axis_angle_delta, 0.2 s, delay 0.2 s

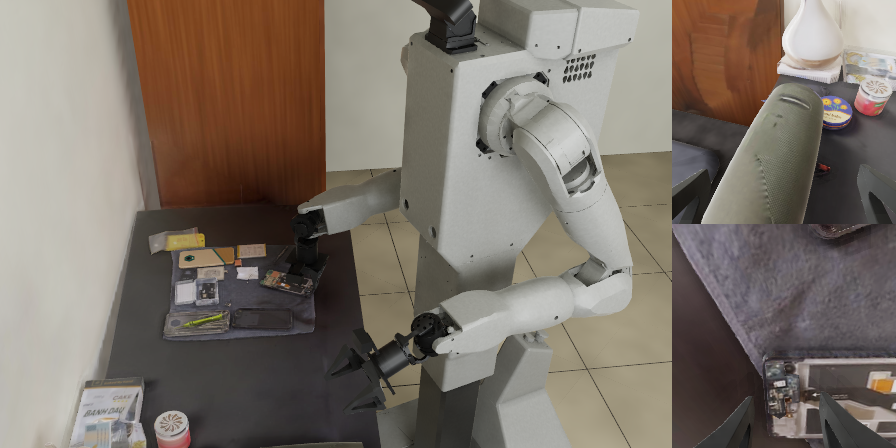R 272 -331 32, 0 0 -100, 72 -69 0, 39. L 439 246 245, 92 -1 -38, -2 -100 -1, 89. Base. Camera 844 1134 1306, -34 -75 -56, -91 41 0

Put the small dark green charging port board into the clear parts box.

right position: -0.2 0.3 -0.8; rotation: 0.87 -0.30 0.39 0.4; gripper: 3.9
left position: 0.0 0.0 0.0; rotation: 0.60 -0.80 -0.01 0.1
base: 0.0 0.0 0.0
